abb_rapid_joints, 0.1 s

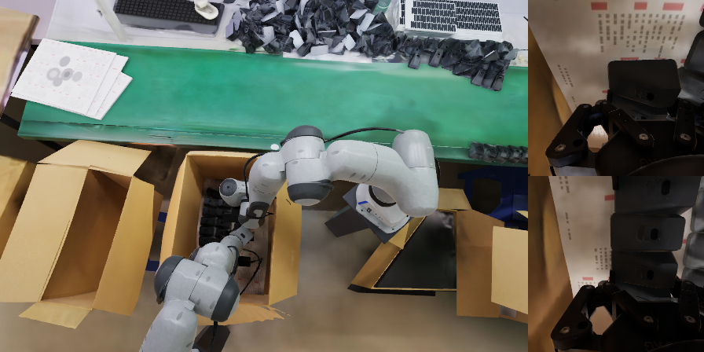R joints 49 65 1 -105 6 163 88, 329 -69 -239, -12 -6 -99, 68 72 -12, 69. L joints -64 69 1 -120 -2 210 -18, 251 13 -231, 19 -31 -93, 69 72 -9, 69. Camera 91 12 1198, 20 -17 -97, -64 -77 0
T_ROB_R: MoveAbsJ [49.2,65.0,1.4,-105.1,6.5,162.7,88.4], vmax, fine, tool0;
T_ROB_R: g_MoveTo 68.8;
T_ROB_L: MoveAbsJ [-64.0,68.9,1.2,-119.9,-1.7,209.7,-18.4], vmax, fine, tool0;
T_ROB_L: g_MoveTo 68.5;

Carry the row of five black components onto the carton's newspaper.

T_ROB_R: MoveAbsJ [49.5,65.0,1.8,-105.0,6.6,162.5,88.6], vmax, fine, tool0;
T_ROB_R: g_MoveTo 29.0;
T_ROB_L: MoveAbsJ [-63.9,69.0,1.4,-119.4,-1.7,210.2,-18.4], vmax, fine, tool0;
T_ROB_L: g_MoveTo 28.7;
